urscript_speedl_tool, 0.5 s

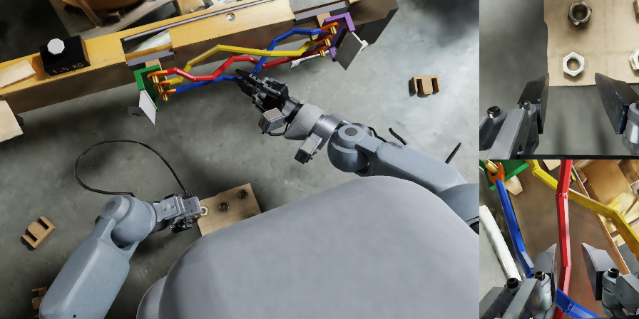R -2 920 353, -81 5 59, 22 -89 39, 25. L -119 1145 65, 37 92 12, 31 0 -95, 41. Camera 1206, 0 98 17, 100 0 0

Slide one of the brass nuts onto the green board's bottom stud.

speedl(in_tool([0.000, 0.000, 0.000, 0.00, 0.00, 0.00]), a=5) # right
rq_move(192) # right
speedl(in_tool([-0.004, 0.003, 0.017, 0.01, -0.01, -0.01]), a=5) # left
rq_move(149) # left
